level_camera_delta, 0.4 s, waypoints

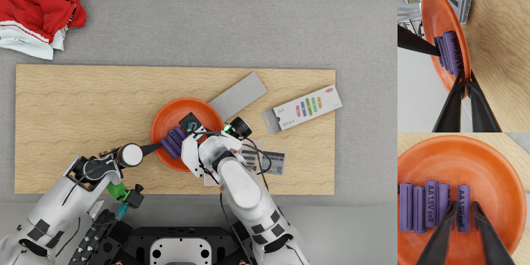R 21 751 8, -38 81 44, 76 0 65, 19. L -56 757 -33, 79 55 28, -51 83 -21, 4. Camera 830, 4 100 0, 100 -4 0

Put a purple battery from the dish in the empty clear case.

R504507500499500499485 L500500500500500500496
